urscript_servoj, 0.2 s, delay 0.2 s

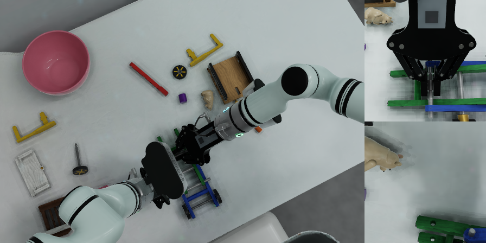R joints 30 104 -127 -54 100 48 83, 306 -26 31, 7 70 -71, -100 3 -7, 8. L joints -46 -99 152 82 123 45 -156, 270 26 27, 7 -36 -93, -100 2 -9, 11. Camera 171 35 949, 21 -11 -97, -47 -88 0
servoj([0.5237, 1.8232, -2.2225, -0.9402, 1.7513, 0.8296, 1.4457]) # right
rq_move(222) # right
servoj([-0.7942, -1.7338, 2.6586, 1.4254, 2.1457, 0.7809, -2.7237]) # left
rq_move(210) # left

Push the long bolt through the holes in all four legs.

rq_move(170) # right
servoj([-0.7970, -1.7429, 2.6573, 1.4188, 2.1472, 0.7782, -2.7249]) # left
rq_move(255) # left
